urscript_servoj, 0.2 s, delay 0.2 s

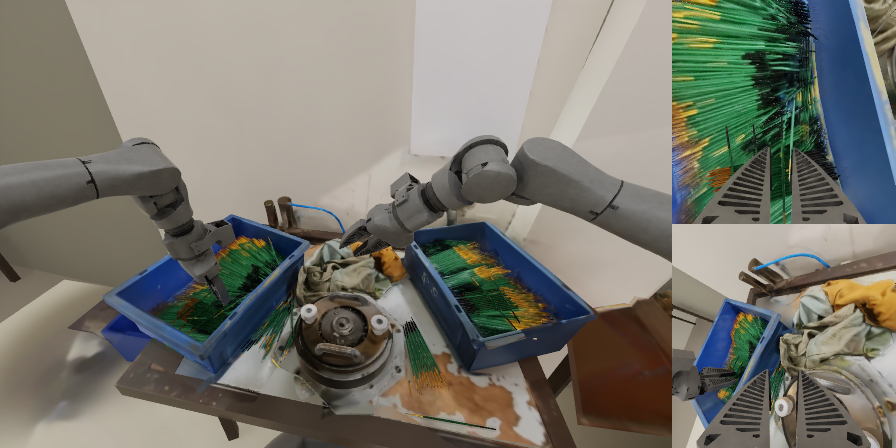R joints -14 -60 -56 -119 149 -29 -54, 401 -16 247, 40 54 -75, 8 -83 -55, 36. L joints -5 62 82 -95 -55 75 -28, 394 323 83, 12 -10 -99, -63 -78 0, 25. Base. Camera -116 26 636, 85 -1 -53, 0 -100 2
servoj([-0.2360, -1.0554, -0.9713, -2.0782, 2.6080, -0.5137, -0.9491]) # right
rq_move(178) # right
servoj([-0.0955, 1.0893, 1.4329, -1.6498, -0.9599, 1.3028, -0.4948]) # left
rq_move(201) # left
set_base([0.000, 0.000, 0.0000])

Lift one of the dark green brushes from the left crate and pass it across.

servoj([-0.2337, -1.0554, -0.9764, -2.0787, 2.6084, -0.5121, -0.9463]) # right
rq_move(179) # right
servoj([-0.0929, 1.0840, 1.4339, -1.6434, -0.9589, 1.2972, -0.4951]) # left
rq_move(199) # left
set_base([0.000, 0.000, -0.0001])
